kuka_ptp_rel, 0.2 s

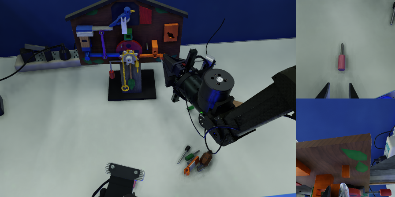R joints 24 119 55 72 -3 99, 499 -72 175, 89 45 10, 1 19 -98, 9. L joints -70 86 30 6 -40 -35, 203 46 43, 73 -24 -64, -33 -94 -2, 20. Camera -43 22 618, 68 -6 -73, -9 -100 0

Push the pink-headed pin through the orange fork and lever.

R: GRIP(0.0)
L: PTP_REL {A1 0.22, A2 -0.28, A3 -0.38, A4 0.42, A5 0.36, A6 0.25}
L: GRIP(19.2)
